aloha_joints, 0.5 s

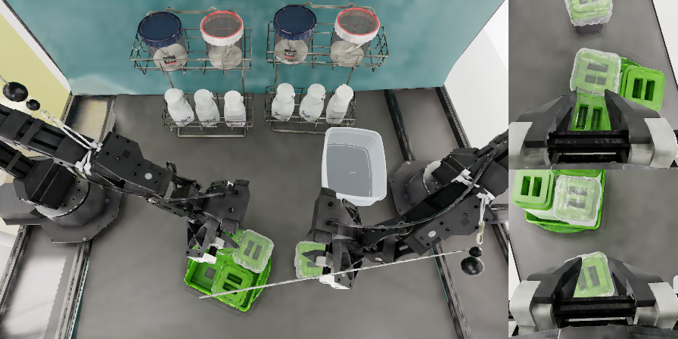R joints 36 -5 37 -42 40 80, -142 -107 133, 11 58 -80, 97 -26 -5, 30. L joints -14 0 30 -7 25 5, -120 37 133, -20 -56 -81, -96 26 6, 33. Camera -258 -1 701, 45 0 -89, -2 -100 -1
[-0.249, -0.006, 0.528, -0.119, 0.433, 0.090, 0.53, 0.633, -0.091, 0.646, -0.741, 0.699, 1.399, 0.47]

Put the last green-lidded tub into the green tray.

[-0.339, 0.198, 0.261, 0.197, 0.530, -0.328, 0.51, 0.841, -0.207, 0.828, -0.782, 0.748, 1.523, 0.46]
